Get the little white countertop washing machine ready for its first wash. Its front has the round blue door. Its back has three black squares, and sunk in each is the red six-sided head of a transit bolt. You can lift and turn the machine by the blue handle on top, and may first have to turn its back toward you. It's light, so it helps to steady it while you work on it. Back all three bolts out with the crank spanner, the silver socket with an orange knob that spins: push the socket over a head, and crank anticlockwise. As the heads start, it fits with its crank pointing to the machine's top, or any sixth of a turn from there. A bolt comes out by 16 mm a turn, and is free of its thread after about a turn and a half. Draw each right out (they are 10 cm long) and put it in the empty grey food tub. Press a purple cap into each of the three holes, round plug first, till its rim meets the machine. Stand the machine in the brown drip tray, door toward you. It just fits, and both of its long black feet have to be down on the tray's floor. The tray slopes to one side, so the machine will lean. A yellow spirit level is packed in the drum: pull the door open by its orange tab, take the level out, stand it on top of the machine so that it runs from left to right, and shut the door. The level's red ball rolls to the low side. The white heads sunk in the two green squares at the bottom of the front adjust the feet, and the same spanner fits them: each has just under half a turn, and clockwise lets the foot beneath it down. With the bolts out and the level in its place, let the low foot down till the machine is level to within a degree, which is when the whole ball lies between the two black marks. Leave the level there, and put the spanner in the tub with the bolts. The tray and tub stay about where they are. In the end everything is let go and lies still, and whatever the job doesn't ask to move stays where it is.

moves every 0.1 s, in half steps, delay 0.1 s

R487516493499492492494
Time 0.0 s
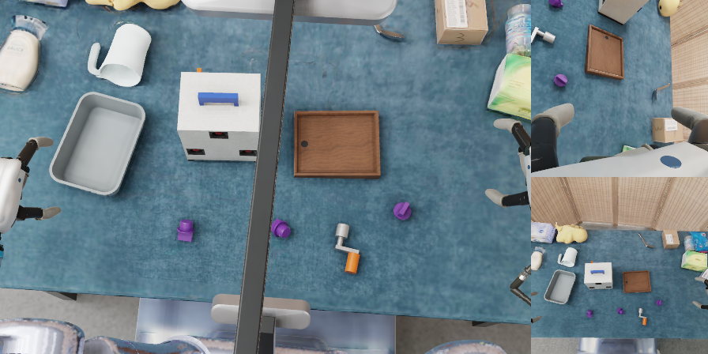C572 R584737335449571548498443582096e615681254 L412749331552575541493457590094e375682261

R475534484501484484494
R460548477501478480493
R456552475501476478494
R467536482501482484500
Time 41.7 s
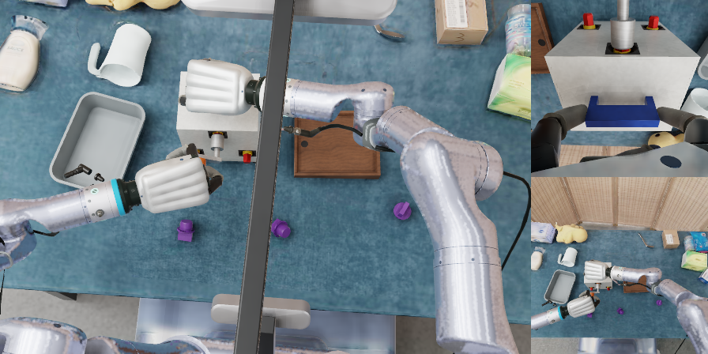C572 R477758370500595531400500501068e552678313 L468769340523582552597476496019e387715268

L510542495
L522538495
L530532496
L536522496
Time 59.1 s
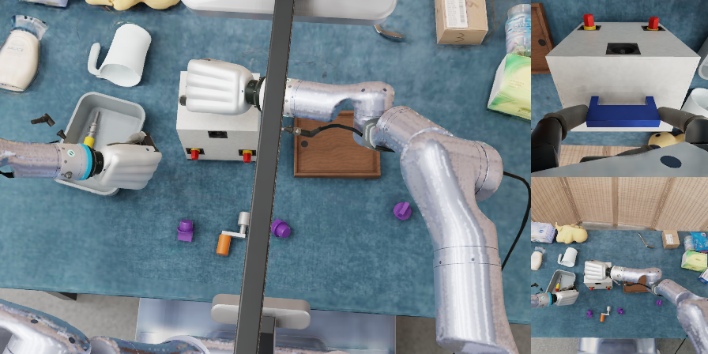C572 R477758370500595531400500501069e552678313 L438784354479576562590540482025e384696285

L549504485507492478500
L563502484510492471500
L553504480504494476500
L547504487505492478505
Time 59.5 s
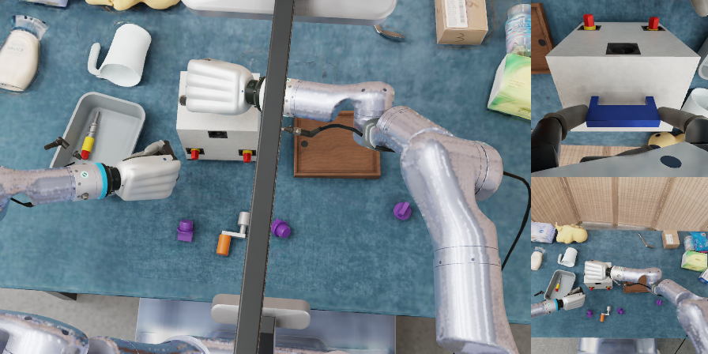C572 R477758370500595531400500501069e552678313 L448785351488575565596525488025e385707276

L553504490508492475505
L553508488506492476500
L530504494501494486500
L522506499501496490500
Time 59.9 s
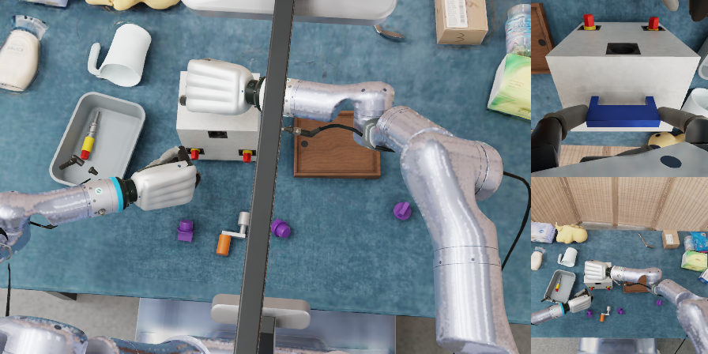C572 R477758370500595531400500501069e552678313 L456786349496573568599512493027e388717271

L524508504503496490500
L526512502503498488500
L522508503503498490500
L518506501501498490500
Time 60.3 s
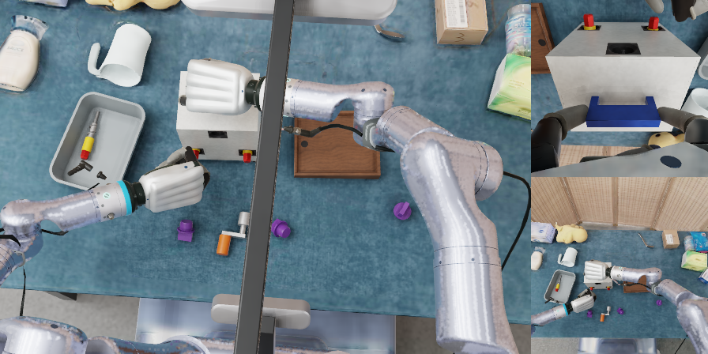C572 R477758370500595531400500501069e552678313 L460787350499571570600506495027e392721269

L516504503501498492500
L514506503500498494500
L518504501502498494500
L516504501502498494500
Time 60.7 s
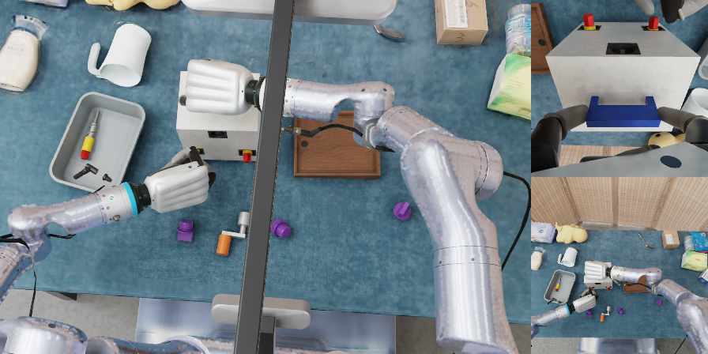C572 R477758370500595531400500501069e552678313 L463788351501570571600502497027e395724269

L510504499
L504502502
L504498502
L504498500
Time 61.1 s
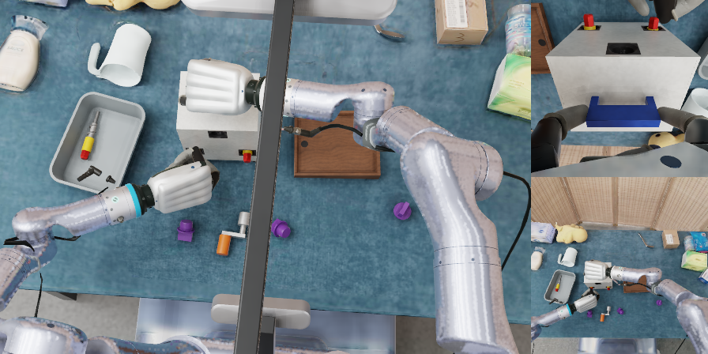C572 R477758370500595531400500501069e552678313 L464789351502570571600500497027e396726269

L504498500
L504500500
hold
hold
hold
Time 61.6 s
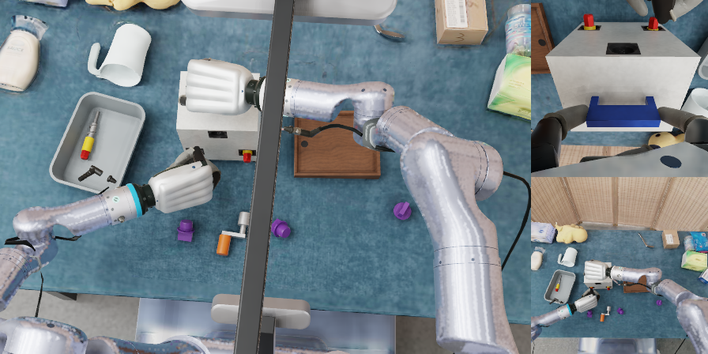C572 R477758370500595531400500501069e552678313 L464789351502570571600500497027e397726269

hold
L501506508
L501512514
L501512514
L503510510
L503508510
